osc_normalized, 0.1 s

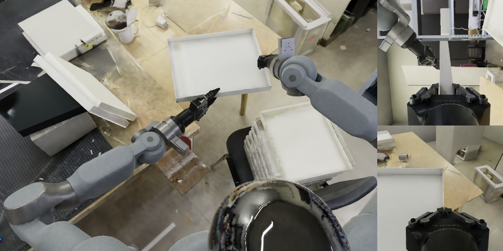R 705 -223 258, 77 6 -64, 8 -100 0, 2. L 564 -50 254, 62 -78 0, 1 0 -100, 28. Camera -25 89 1115, 48 -3 -88, -7 -100 0

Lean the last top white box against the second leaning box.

[-0.001, 0.002, 0.004, 0.005, 0.001, 0.011, 0.19, 0.000, 0.000, 0.000, 0.000, 0.000, 0.000, 1.00]
